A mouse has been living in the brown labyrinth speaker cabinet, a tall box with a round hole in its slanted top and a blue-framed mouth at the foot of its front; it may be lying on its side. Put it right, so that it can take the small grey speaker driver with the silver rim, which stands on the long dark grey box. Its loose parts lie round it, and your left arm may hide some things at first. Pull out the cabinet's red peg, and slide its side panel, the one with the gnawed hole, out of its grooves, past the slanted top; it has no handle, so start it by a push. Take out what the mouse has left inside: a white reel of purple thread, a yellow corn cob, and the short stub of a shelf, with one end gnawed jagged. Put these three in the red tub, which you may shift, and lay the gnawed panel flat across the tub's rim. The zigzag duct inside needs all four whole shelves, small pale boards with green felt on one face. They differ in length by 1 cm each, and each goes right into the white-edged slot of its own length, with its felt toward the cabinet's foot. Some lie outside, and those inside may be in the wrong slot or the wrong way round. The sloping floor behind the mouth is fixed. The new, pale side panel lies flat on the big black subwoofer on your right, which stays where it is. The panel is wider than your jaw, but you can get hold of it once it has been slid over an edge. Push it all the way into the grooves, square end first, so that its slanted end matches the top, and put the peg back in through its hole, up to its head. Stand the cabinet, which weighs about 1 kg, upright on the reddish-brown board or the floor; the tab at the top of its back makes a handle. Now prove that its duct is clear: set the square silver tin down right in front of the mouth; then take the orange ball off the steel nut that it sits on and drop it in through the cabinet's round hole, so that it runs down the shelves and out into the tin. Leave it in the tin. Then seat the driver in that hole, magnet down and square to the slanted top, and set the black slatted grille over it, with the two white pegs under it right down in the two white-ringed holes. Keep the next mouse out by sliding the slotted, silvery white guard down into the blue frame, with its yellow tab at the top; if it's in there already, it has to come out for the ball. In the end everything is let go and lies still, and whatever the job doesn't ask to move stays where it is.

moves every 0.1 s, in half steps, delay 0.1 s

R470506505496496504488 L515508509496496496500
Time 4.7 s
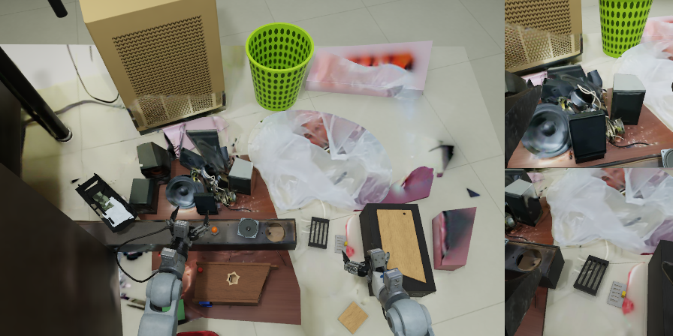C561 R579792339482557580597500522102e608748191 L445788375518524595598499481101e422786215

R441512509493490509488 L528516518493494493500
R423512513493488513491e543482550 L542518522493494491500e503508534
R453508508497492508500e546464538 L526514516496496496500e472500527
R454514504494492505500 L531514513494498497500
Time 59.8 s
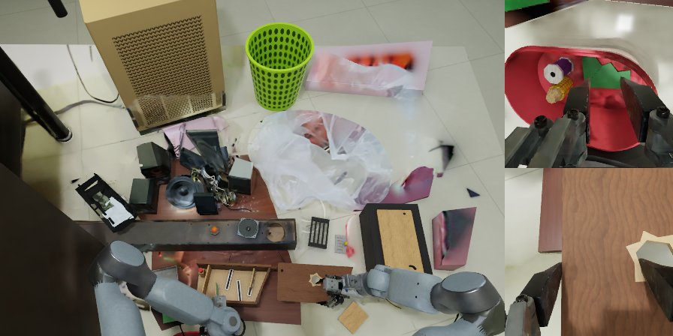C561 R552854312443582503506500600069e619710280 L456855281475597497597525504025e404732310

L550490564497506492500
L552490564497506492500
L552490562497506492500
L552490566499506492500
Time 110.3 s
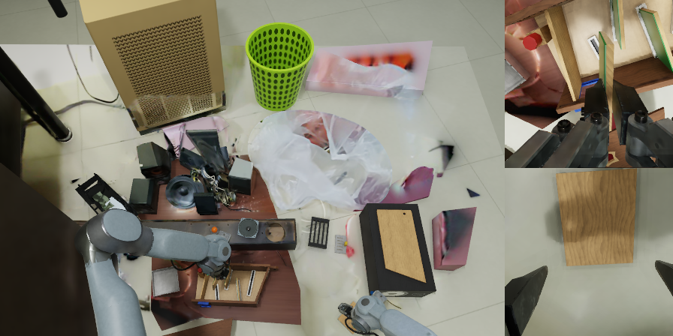C561 R585875289500600500568499426093e626736239 L459843323492599492598507483006e409698318

L489572489498466496495e454588482
L498548500499484494495e450574476
L501538494499484494495
L507534493501486494495
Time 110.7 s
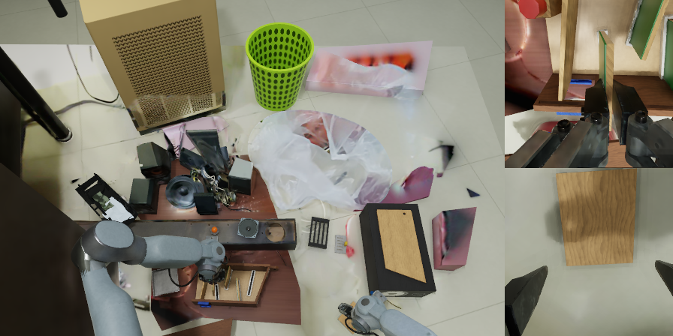C561 R585875289500600500568499426093e626736239 L458854321496599490600504500006e402711315

L501536492500488496495e468552477
L499530492500490496495e463556471
L503524494500490496495
L504518496500492496495
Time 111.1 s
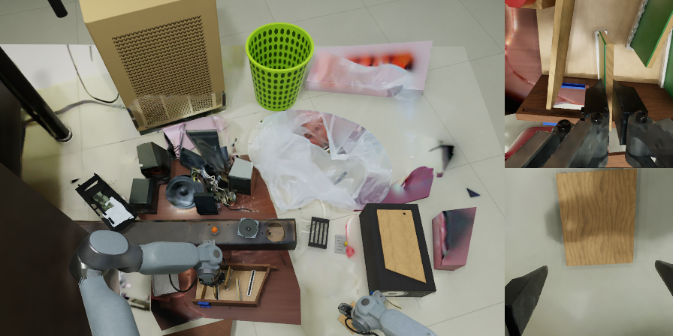C561 R585875289500600500568499426093e626736239 L457860319498599489600502507006e398719311

L502514500502494496495e478532480
L500514500502494498495e474538474
L501514494500494498495
L506514495500494496495
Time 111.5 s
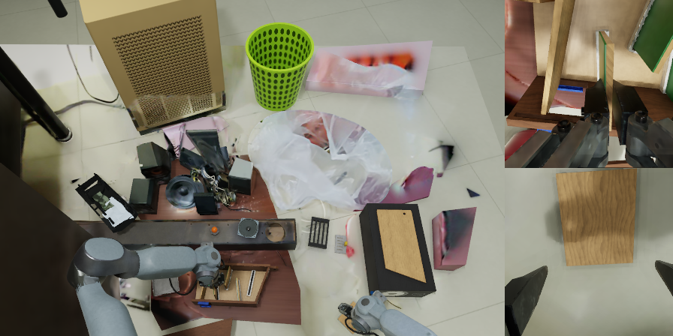C561 R585875289500600500568499426093e626736239 L458863318500599489600501510006e395724308

L500510500
L498504502e487520485
L500500504e487516487
hold
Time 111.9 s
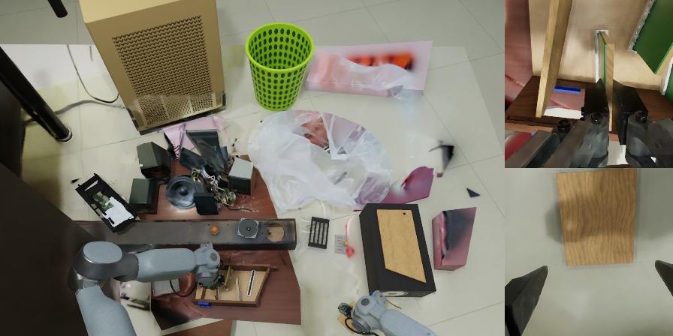C561 R585875289500600500568499426093e626736239 L457864318501599490599500512006e394726307

hold
hold
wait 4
Le516480517
Le533460533
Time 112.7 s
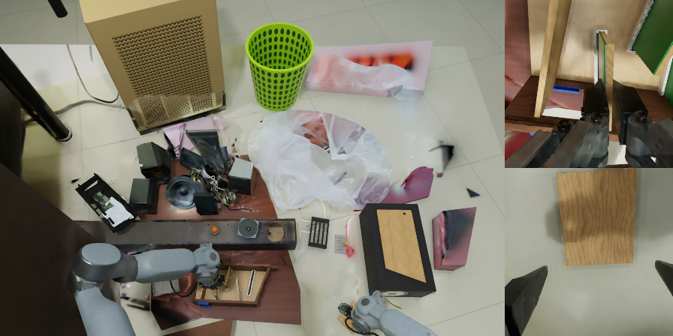C561 R585875289500600500568499426093e626736239 L458864318502599489599499513006e395725308

Le546450540
L492500503e548452538
L492500503e549454534
L492500503
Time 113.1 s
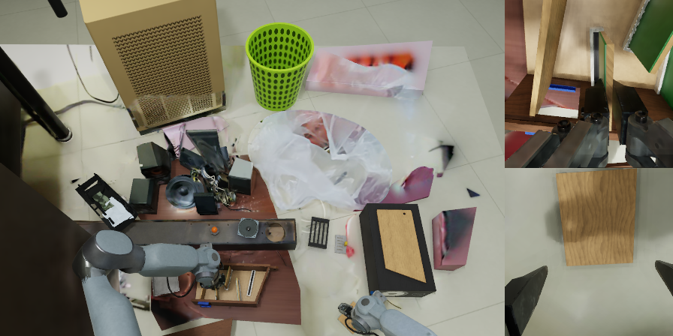C561 R585875289500600500568499426093e626736239 L459864318503599489599499512006e401718313

L492500503
L496500500
hold
hold
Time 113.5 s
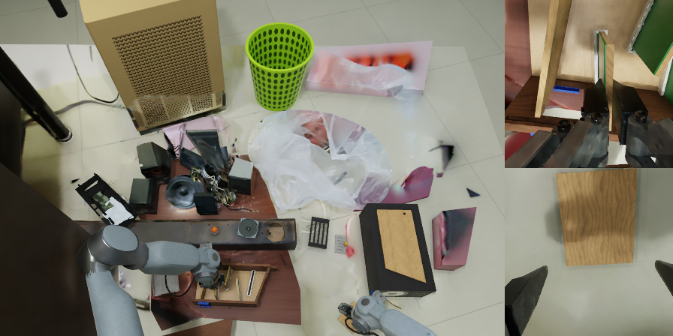C561 R585875289500600500568499426093e626736239 L458864319501599490599500512006e404716315

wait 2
L501502494
L501504488502500502495
L500506482e474528482
L501504484e464534475
L505504491
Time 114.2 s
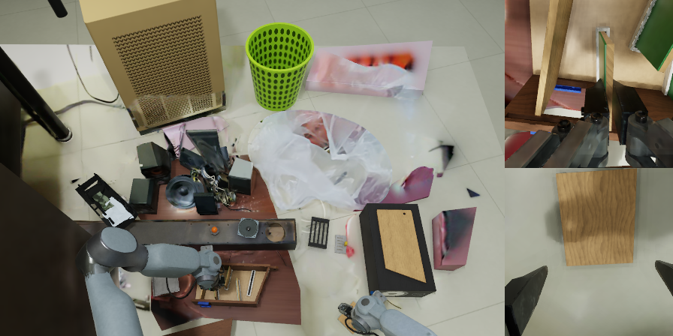C561 R585875289500600500568499426093e626736239 L457865317500600491599501512006e402718313

L506506497
L500510500e478530480
L500510500e474536476
L502508500
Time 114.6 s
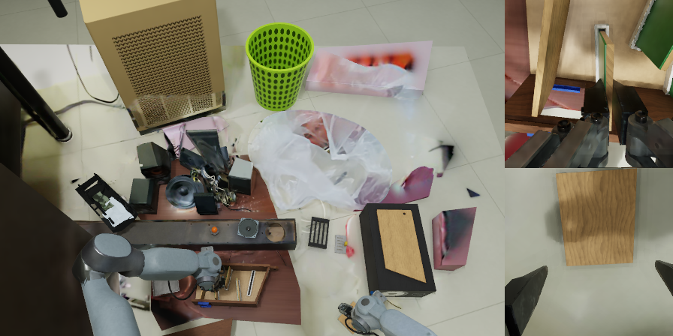C561 R585875289500600500568499426093e626736239 L458866317500600491599501512006e398723310

L500508502
L498506504502500500495e484522483
L499504506e480526480
L500504500508498499495
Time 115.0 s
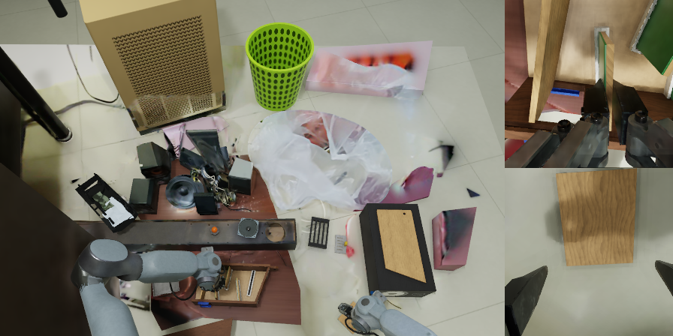C561 R585875289500600500568499426093e626736239 L458867317500600492599501512006e396727308

L502506498514500501495
L501508492512500501495
L501510492506500501495e491520487
L499506494e491516487
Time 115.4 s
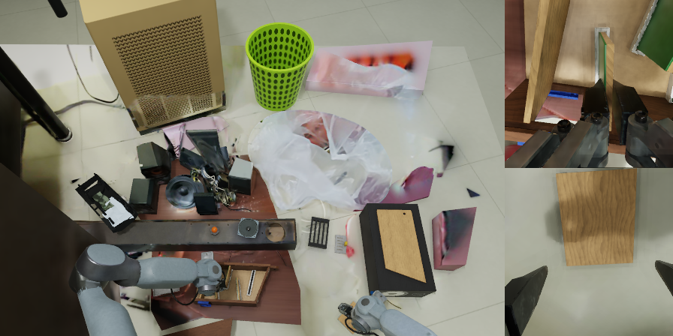C561 R585875289500600500568499426093e626736239 L458869317499600499599501512006e394729306

L500502496
L500500500
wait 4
R500520500 L500500500500500500521
R502540500 L500500500500500500521
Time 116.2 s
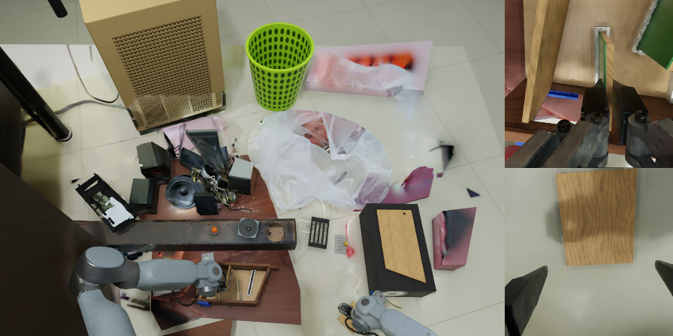C561 R586876289500600500567500426093e626738240 L458869317499600499599501512008e394731305

R502552498 L500500500500500500518
R505554493 L500500502500500500506
R503534494498500500466
R503514494498500500466 Le493508493
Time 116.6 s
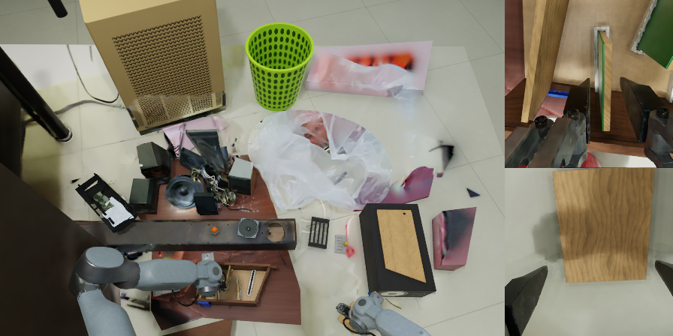C561 R586885289500600500568500426086e624742241 L458869317499600499599501512025e393731305

R502504498500500500474 Le493508493
R500502498500500500486
R500502498500500500486
R500502498500500500486 L496500500
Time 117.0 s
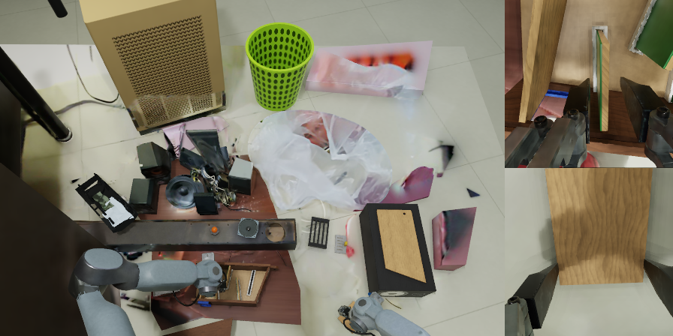C561 R586885289500600500568500426075e623742241 L458869317500600499599500512025e393731304

L498470500501510506500
L502440500501518512500
L510432503503520510500
L534442499502522498500
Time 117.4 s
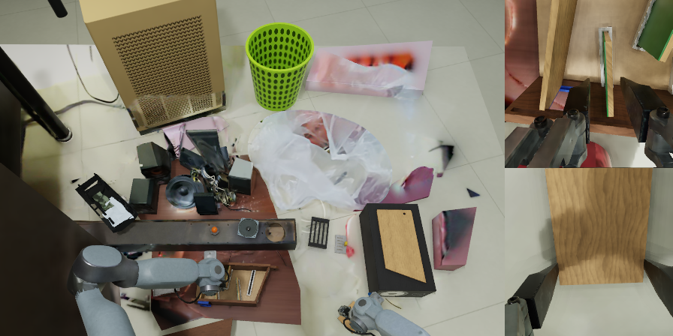C561 R586885289500600500568500426075e623742241 L458860317494600501600506503025e393727306

L550450500501524488500
L548460502501518488500
R488466501502498504490 L553456509501520486500
R476430506507498509490 L568450516500526480500
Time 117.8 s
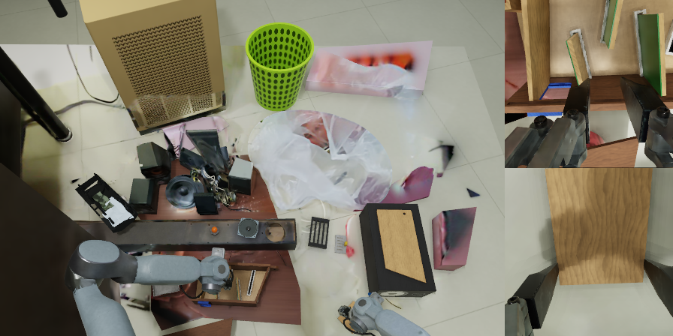C561 R585883289499600500568501427075e624740240 L467852317501600501599499488025e393722307

R455432516514496517490 L569446530498524478500
R438452524518494520490 L558452537496520480500
R445472513514494519490 L541464536497514484500
R449472515514496519490e506488477 L543464536497516486500
